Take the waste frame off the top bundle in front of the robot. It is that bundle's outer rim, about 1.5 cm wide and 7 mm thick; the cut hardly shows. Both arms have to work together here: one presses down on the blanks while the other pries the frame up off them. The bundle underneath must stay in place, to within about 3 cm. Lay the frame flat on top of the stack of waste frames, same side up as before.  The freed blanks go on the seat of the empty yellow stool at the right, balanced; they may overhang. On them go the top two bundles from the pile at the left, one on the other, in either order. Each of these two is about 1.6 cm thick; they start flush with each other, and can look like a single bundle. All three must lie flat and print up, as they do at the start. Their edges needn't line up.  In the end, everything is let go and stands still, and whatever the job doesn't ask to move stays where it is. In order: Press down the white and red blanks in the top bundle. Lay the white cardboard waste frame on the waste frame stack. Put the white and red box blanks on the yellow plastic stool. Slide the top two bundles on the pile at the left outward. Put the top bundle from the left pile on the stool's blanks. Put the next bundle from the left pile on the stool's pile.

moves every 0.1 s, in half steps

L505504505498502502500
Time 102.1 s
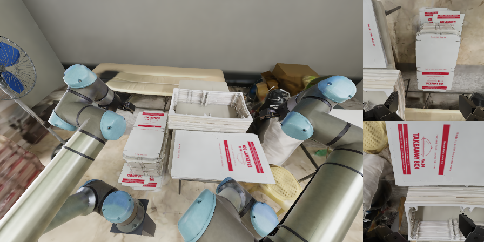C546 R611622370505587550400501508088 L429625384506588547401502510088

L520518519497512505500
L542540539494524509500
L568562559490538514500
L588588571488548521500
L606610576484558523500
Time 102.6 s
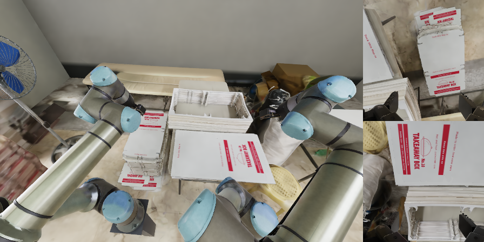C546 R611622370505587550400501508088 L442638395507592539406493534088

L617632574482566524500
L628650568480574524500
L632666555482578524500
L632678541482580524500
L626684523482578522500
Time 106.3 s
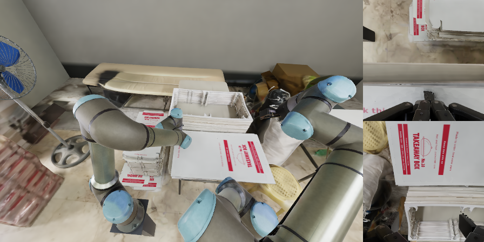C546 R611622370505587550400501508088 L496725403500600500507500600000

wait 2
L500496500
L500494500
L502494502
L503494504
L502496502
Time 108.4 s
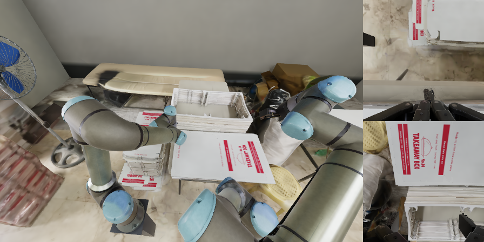C546 R611622370505587550400501508088 L485722406500600500507500600000

L489524506
L504514497
L518504488
L520502488
L520500488
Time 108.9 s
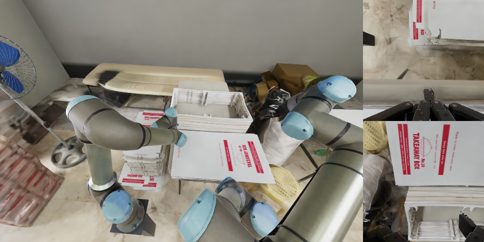C546 R611622370505587550400501508088 L487725404500600500507500600000

L522500488
L530500484
L530502484500498498500
L531502482
L529502482
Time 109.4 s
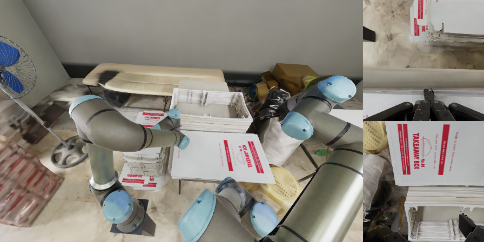C546 R611622370505587550400501508088 L493725401500600501506499600000

L520502486
L520502486
L520502488500498500500
L529502482
L529502482500496500500
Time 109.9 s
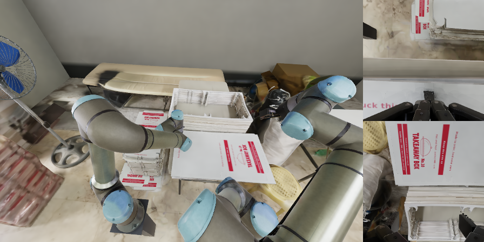C546 R611622370505587550400501508088 L497724399501600500506499600000

L500500500500500500500
L500500500
L477498510
L498500500
hold
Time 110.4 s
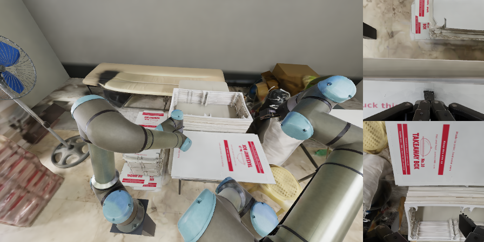C546 R611622370505587550400501508088 L497724399501600501506499600000

hold
L489500504
L477498510
L470496514
L474494511498502502500
L477494510
L480494512
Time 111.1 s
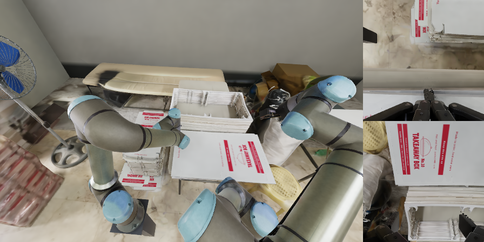C546 R611622370505587550400501508088 L492724401499600500507500600000

L482496512
L483496509
L485496509
L485496507
L487496506
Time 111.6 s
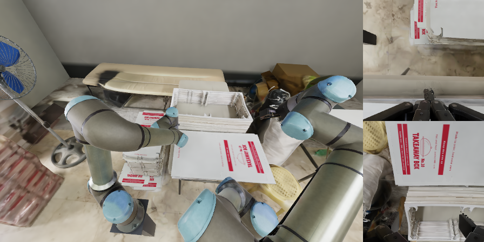C546 R611622370505587550400501508088 L489723403500600500507500600000

L489496506
L489496506
L491496506
L493496505
L496500503
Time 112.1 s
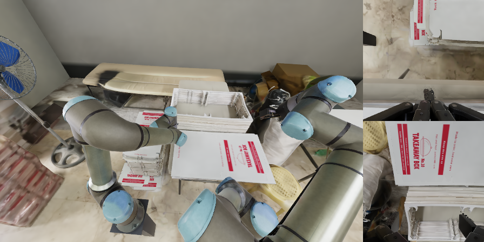C546 R611622370505587550400501508088 L487723404500600500507500600000

L498504502
L500506502
L498508500
L498506500
L498506500
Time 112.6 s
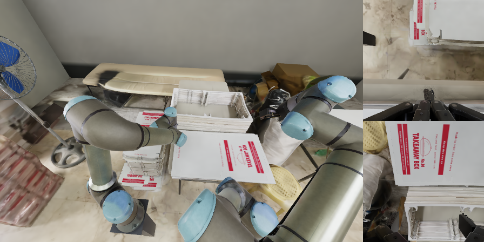C546 R611622370505587550400501508088 L487724404500600500507500600000

L498508500
L498508500
L498508500
L498506500
L500506500
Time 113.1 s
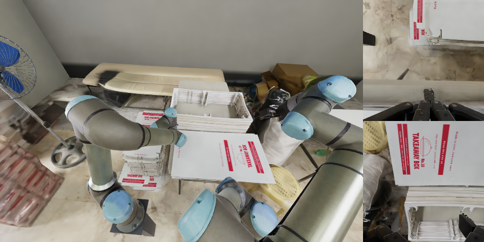C546 R611622370505587550400501508088 L487725404500600500507500600000

L500504500
L502506500
L502504500
L502504500
hold
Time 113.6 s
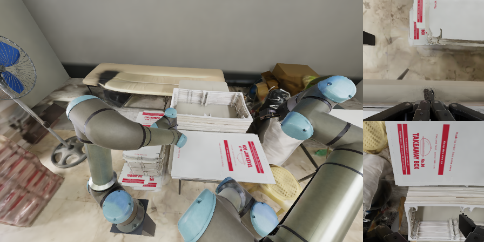C546 R611622370505587550400501508088 L487726404500600500507500600000

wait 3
L509500494
L520500488
L524500485
L524500487
L528498487
